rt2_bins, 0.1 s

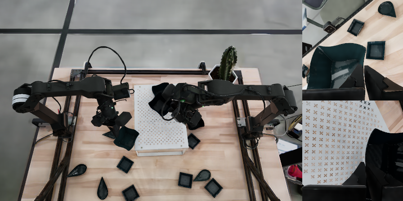R 30 -54 249, 11 54 -83, 52 68 51, 1. L -63 171 205, -69 -23 -69, 29 78 -55, 0. Camera -305 24 1040, 43 0 -90, 1 -100 0

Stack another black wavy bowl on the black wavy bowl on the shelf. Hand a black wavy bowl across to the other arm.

0 133 129 128 128 129 122 255 131 126 129 129 129 134 255
